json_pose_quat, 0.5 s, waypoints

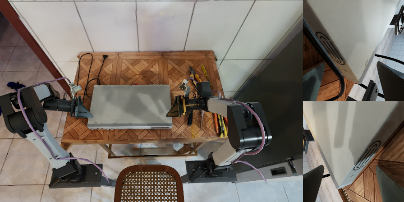R 270 -143 50, 17 85 -50, 42 -52 -74, 86. L 272 282 49, 8 -88 -47, -35 -47 81, 86. Camera -85 -13 856, 47 -3 -88, -3 -100 1
{"right": {"position": [0.270, -0.143, 0.050], "rotation": [0.467, -0.854, -0.145, -0.180], "gripper": 0.086}, "left": {"position": [0.272, 0.282, 0.049], "rotation": [0.498, 0.848, -0.130, 0.125], "gripper": 0.086}}

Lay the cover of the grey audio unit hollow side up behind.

{"right": {"position": [0.256, -0.140, 0.068], "rotation": [0.501, -0.815, -0.151, -0.248], "gripper": 0.087}, "left": {"position": [0.262, 0.283, 0.063], "rotation": [0.514, 0.809, -0.159, 0.237], "gripper": 0.087}}
